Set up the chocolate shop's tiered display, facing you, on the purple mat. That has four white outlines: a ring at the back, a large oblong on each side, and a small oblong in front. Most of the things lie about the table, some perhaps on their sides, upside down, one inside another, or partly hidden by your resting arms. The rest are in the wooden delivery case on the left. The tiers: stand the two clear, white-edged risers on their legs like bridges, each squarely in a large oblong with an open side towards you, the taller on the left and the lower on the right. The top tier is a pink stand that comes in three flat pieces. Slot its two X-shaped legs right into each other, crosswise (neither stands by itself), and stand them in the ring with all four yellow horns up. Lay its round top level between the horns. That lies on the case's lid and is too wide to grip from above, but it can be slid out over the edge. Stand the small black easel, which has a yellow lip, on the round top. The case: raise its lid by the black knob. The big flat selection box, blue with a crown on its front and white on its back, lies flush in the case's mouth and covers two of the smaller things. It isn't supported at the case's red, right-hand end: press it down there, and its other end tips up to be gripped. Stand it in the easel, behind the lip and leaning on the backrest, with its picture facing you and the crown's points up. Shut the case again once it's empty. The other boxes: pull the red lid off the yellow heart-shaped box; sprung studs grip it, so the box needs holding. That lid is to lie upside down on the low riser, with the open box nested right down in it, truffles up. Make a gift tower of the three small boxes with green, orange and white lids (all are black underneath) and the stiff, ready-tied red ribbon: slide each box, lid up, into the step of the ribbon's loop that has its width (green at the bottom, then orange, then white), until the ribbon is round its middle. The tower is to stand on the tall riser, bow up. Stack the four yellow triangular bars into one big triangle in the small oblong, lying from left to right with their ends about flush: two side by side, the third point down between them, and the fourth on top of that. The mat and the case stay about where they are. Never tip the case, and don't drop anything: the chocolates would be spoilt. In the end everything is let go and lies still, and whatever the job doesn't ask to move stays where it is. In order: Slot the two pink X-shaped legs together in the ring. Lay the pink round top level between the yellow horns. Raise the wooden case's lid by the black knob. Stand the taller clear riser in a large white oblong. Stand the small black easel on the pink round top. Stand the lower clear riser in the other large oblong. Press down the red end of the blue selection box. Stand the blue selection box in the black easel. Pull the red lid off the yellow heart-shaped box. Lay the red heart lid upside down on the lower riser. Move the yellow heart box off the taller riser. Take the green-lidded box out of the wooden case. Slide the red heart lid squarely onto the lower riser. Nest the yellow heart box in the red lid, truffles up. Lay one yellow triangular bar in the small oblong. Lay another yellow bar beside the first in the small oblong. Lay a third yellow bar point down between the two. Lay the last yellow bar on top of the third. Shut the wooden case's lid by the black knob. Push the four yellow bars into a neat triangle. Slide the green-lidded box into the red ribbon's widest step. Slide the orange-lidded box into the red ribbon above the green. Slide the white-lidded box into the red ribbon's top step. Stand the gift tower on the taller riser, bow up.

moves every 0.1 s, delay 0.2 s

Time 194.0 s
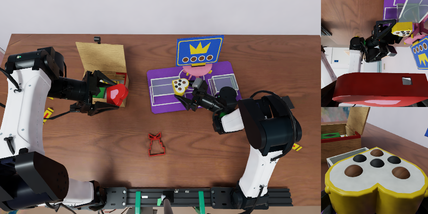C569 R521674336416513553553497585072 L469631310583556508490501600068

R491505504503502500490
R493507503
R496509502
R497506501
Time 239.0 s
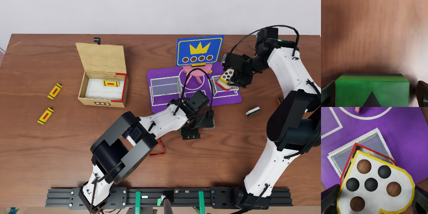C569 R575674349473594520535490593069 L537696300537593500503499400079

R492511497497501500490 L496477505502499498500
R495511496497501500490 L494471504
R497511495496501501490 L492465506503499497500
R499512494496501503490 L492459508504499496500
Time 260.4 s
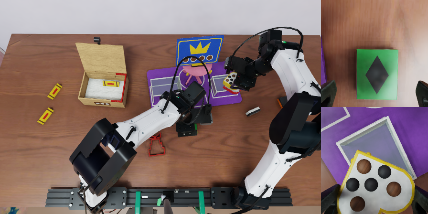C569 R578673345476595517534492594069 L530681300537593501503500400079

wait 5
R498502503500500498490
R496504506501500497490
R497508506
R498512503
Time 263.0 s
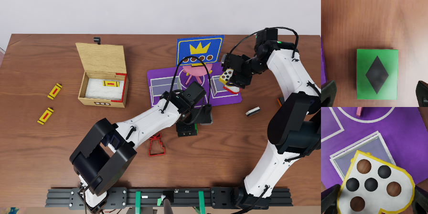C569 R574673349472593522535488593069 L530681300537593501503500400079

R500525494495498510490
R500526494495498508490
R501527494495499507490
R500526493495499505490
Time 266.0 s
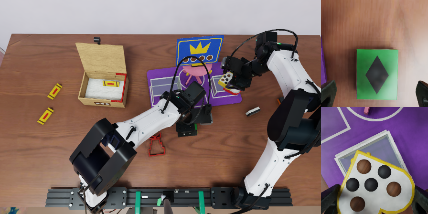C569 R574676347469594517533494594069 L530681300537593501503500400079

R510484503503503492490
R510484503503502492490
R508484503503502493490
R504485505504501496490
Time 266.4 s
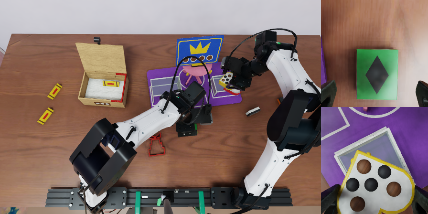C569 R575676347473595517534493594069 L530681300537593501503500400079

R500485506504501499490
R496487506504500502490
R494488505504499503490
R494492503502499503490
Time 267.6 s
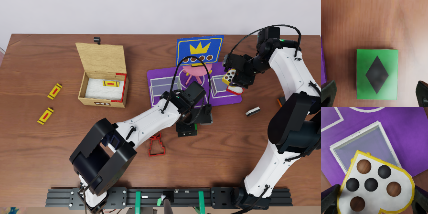C569 R577672348478596520535489593069 L530681300537593501503500400079

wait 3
R508496496501493496490
R515491492501486492490
R519491492502482490490
R521490496505482490490
R521493498505485491490
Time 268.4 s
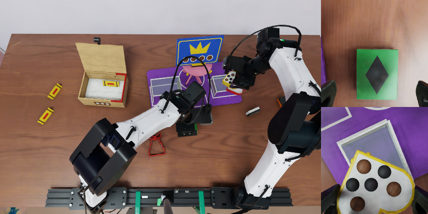C569 R577672345478596516528490596069 L530681300537593501503500400079

R520495497504487491490
R517500496502490493490
R515504495501492494490
R514507495500494494490
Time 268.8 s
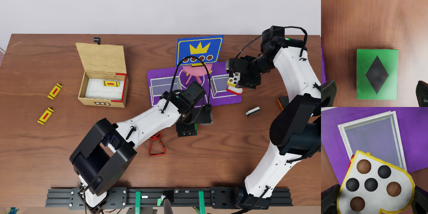C569 R581670345482597517512485598069 L530681300537593501503500400079

R512508493499495495490
R510507493499497496490
R509507494499498497490
R509505495
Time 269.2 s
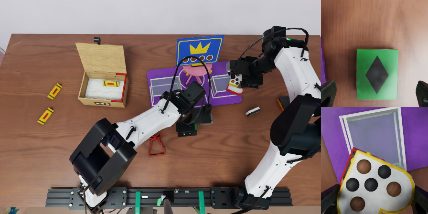C569 R582671344484597517506484599069 L530681300537593501503500400079

R509505495
R509505495
R508504496
R504502498
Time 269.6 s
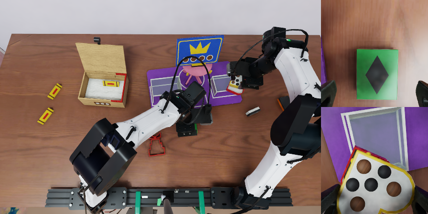C569 R583671344485597516504484599069 L530681300537593501503500400079

hold
hold
hold
hold
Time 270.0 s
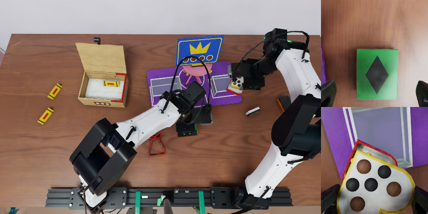C569 R584672343486598516504485599069 L530681300537593501503500400079

R500503500
R500506500
R500509500
R501510500
R501511500500501500490
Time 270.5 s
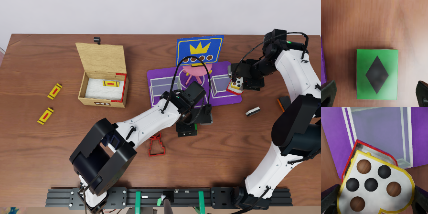C569 R585673343486598516504484599069 L530681300537593501503500400079

R501512500
R501509499
R501506499
R498505498498501501490
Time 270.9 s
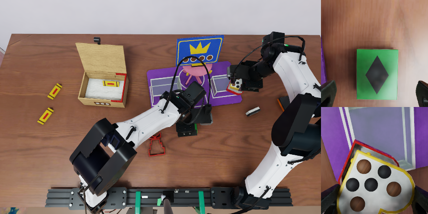C569 R585676343487598518504483598069 L530681300537593501503500400079

R496505497498501502490
R494504497498501503490
R491504497497501504490
R489503497498501505490
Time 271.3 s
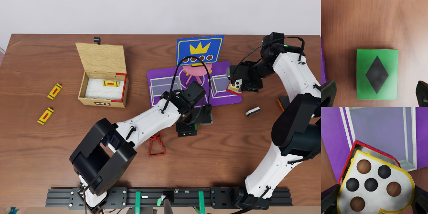C569 R585676343487598517504483599069 L530681300537593501503500400079

R487503497498501505490
R486503499497502506490
R485502502497503507490
R483501505498503507490
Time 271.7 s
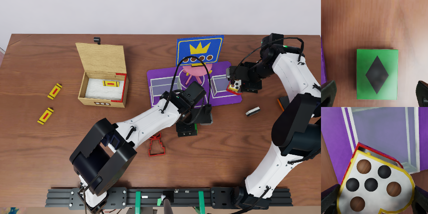C569 R584677343485598517504484599069 L530681300537593501503500400079

R482501508498503507490
R482501511498504507490
R482502512498504507490
R482506512497504507490
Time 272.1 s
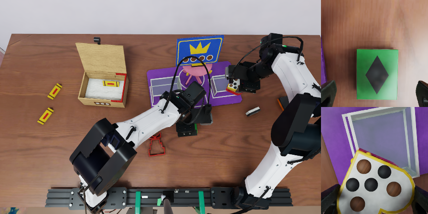C569 R582676343482597517507484599069 L530681300537593501503500400079

R482510510496504507490
R485512508496503506490
R486511508496503505490
R486510509497503505490
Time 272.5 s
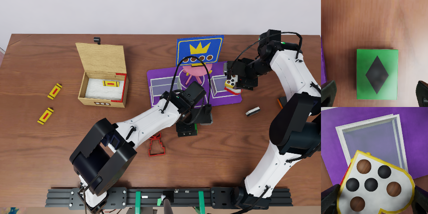C569 R579674345479596518511484598069 L530681300537593501503500400079

R486509509497503504490
R485510509497503504490
R485510510496503504490
R486510508496503504490
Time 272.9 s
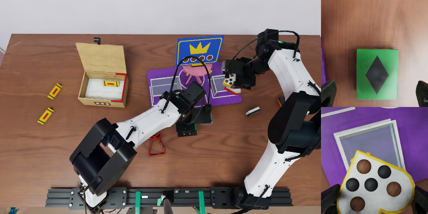C569 R577674346479596518514485598069 L530681300537593501503500400079

R489510507497502504490
R491510505497502504490
R491510504497501504490
R491510503496501504490
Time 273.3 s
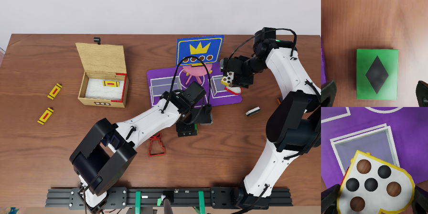C569 R576674348478596518515485598069 L530681300537593501503500400079

R491511503496501503490
R493509503497500503490
R495505502
R498504500
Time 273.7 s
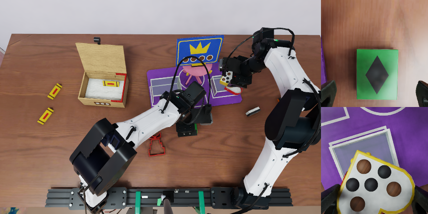C569 R574676349477596517517487598069 L530681300537593501503500400079

R499504499
R500503499
R500503499
R500503499
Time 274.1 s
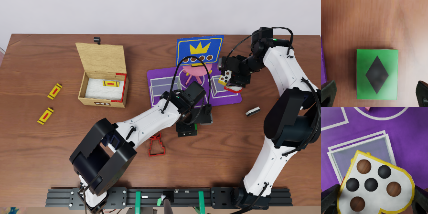C569 R573676349475595517517487598069 L530681300537593501503500400079

R501503498
R501503498
R501503498
R501503498
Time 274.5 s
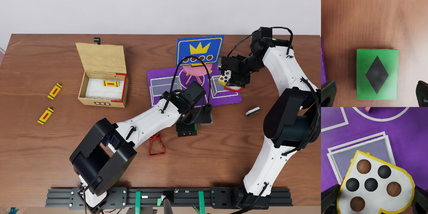C569 R573676350474595517517488598069 L530681300537593501503500400079

R501503498
R501503498
R501499498
R501496498
R501493498
R502488502
R502481505503500499490
R502475507504500499490
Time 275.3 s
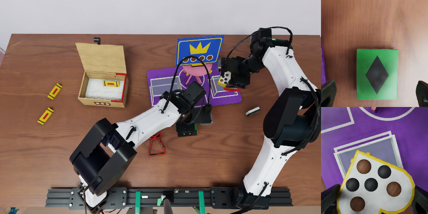C569 R573677347474596513517491598069 L530681300537593501503500400079

R501477508505500499490
R501480510506500499490
R509484503506498499490
R516484499506496498490
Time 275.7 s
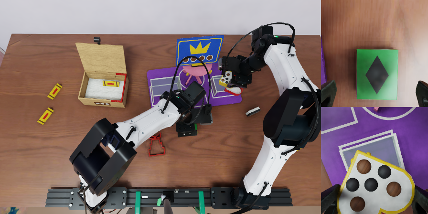C569 R573674347475596511517493598069 L530681300537593501503500400079

R518484497506495498490
R520485495506495498490
R519485493506496498490
R517483494506496498490
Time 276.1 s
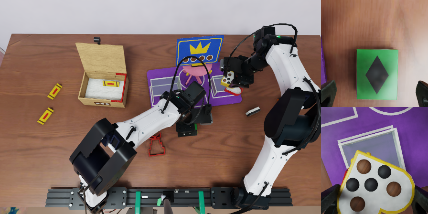C569 R576675347476596511514492599069 L530681300537593501503500400079

R515481494506496497490
R513481496506497497490
R511485497506498497490
R510488498506499498490
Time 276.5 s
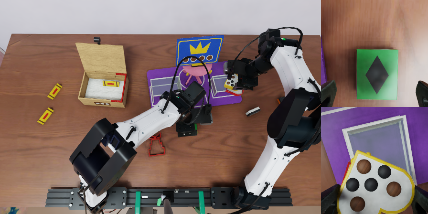C569 R579675344476596510510492599069 L530681300537593501503500400079

R510491498506499498490
R510493498505499498490
R510493498504500498490
R510492498503500498490
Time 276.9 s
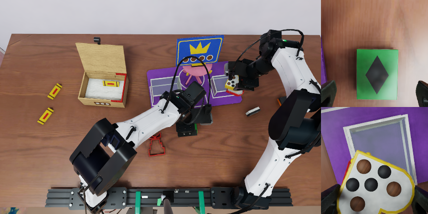C569 R579675344476596512509490599069 L530681300537593501503500400079

R510492498503500497490
R510492499503500497490
R510492498503500497490
R509492499503500498490
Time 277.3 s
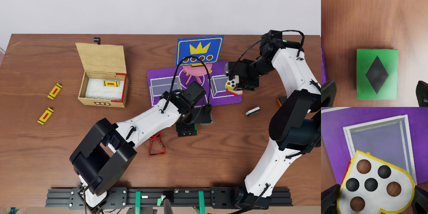C569 R580675344475596513508489599069 L530681300537593501503500400079

R507493500502500498490
R503493502
R500494502
R499494502
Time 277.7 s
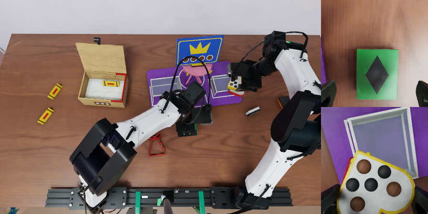C569 R582675343477596513508488599069 L530681300537593501503500400079

R498495502
R497495502
R497495502
R497495502
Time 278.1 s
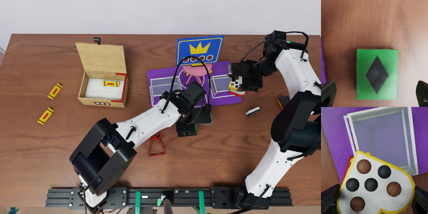C569 R583675343479597513508488599069 L530681300537593501503500400079

R497496502
R497497502
R497497502
R497498502
R498498502
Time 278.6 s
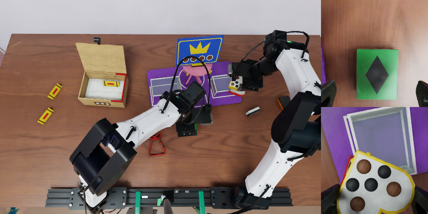C569 R583674343479597514508488599069 L530681300537593501503500400079

R499498502
R499498502
R500498502
hold
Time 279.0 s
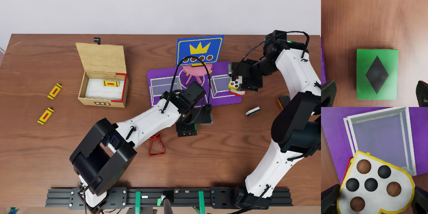C569 R582674343478596514508487599069 L530681300537593501503500400079

hold
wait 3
R500490501
R500480503
R511479504501503502490
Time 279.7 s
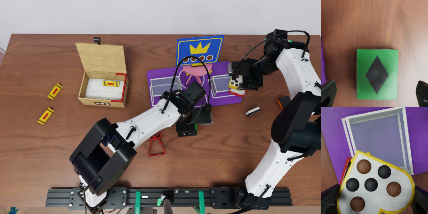C569 R582673344478596515508487599069 L530681300537593501503500400079

R522486504500506504490
R535497500498508507490
R543506499497510509490
R537518499496508510490
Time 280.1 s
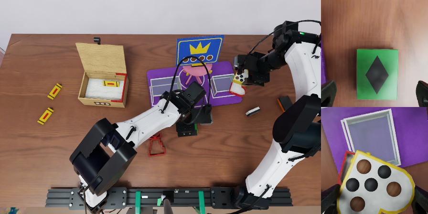C569 R586663345476595518512484598069 L530681300537593501503500400079

R535524498494507511490
R534523498495507512490
R532520500496506511490
R531528499496506510490
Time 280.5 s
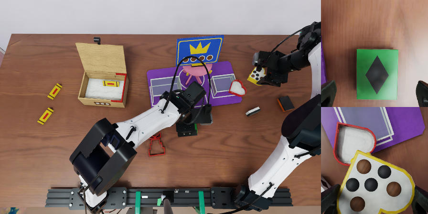C569 R600662344471593520525487596069 L530681300537593501503500400079

R528538501497505510490
R517537499496503508490
R511544499496502507490
R507547500497501505490
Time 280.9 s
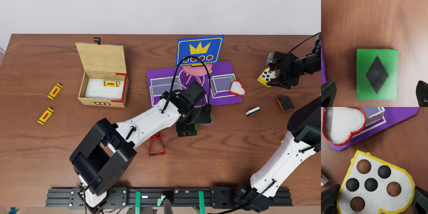C569 R611666344465591522533490594069 L530681300537593501503500400079

R504552498496501506490
R500558491493501507490
R499557489492500506490
R497547490493500505490
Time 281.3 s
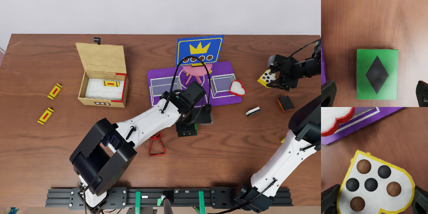C569 R615673347464590526535487593069 L530681300537593501503500400079

R496541490493500505490
R496539490494500505490
R496540490494500505490
R495541489493500505490
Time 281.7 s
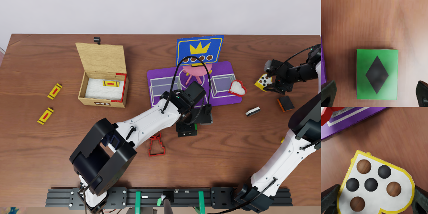C569 R615680347464590525536488593069 L530681300537593501503500400079

R495538489493500505490
R495537489493500505490
R496537489493500504490
R495538489493500504490
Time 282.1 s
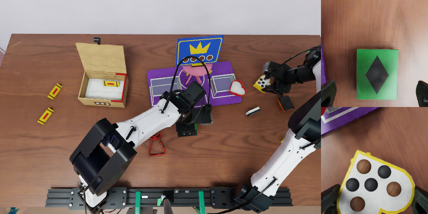C569 R615683347464590525536488593069 L530681300537593501503500400079

R495536488493500505490
R495533487493500505490
R495530488493500504490
R495529488494500504490
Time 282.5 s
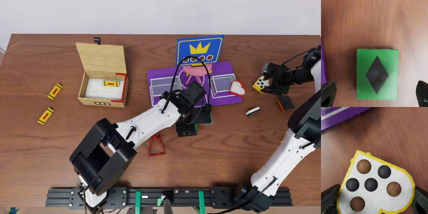C569 R615685347463590525536489593069 L530681300537593501503500400079

R495529488494500504490
R495528488493500504490
R497522491495500504490
R498514494497500502490
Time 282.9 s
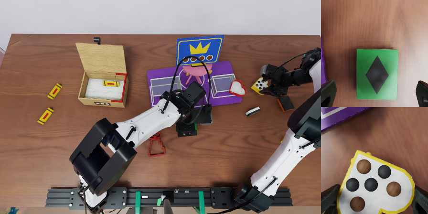C569 R615688346462590523536491593069 L530681300537593501503500400079

R499506496
R499503498
R499503498
R499503498
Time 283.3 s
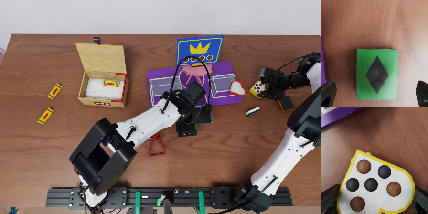C569 R614692344460589521537494593069 L530681300537593501503500400079

R500503498
R500503498
R500503498
R501503498
R501503498
R501503498
R501503498
R501503498498500499518
R501503498498500499518
R501502498499500500515
R500498502
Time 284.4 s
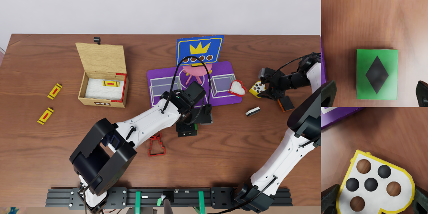C569 R614692344460589521537495593077 L530681300537593501503500400079

R499495504
R499495504
R501492506503500500500
R502489509504500499500
R504485508504500499500
R506481506504500499500
R506479505504500500500
R506478504503500500500
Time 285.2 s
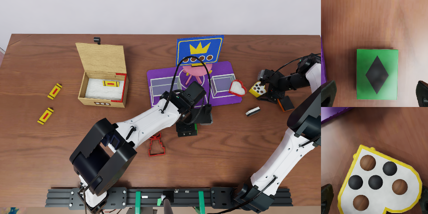C569 R615693343461590519536496593085 L530681300537593501503500400079

R509473503503500500500
R512469501504500499500
R515465500504501499500
R516462498504501499500
